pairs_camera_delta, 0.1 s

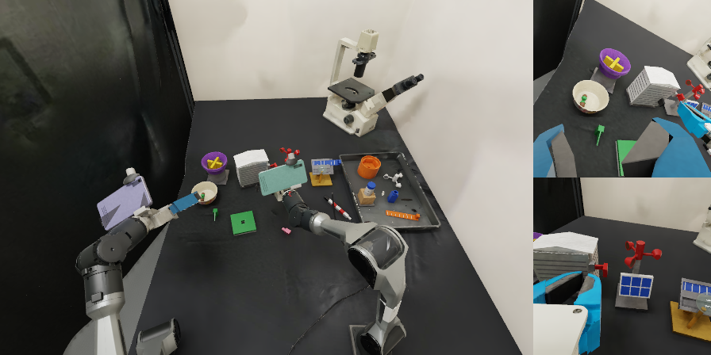R 22 -14 986, -28 -43 86, 95 -23 20, 7. L -256 53 738, 17 -35 92, 88 -37 -30, 126. Camera 858, -1 -66 -75

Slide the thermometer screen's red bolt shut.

R: position x=+17 y=-2 z=-6 rotation rx=+0.6 ry=+0.0 rz=+0.2 grip=+13 | L: position x=+0 y=+0 z=+0 grip=+1
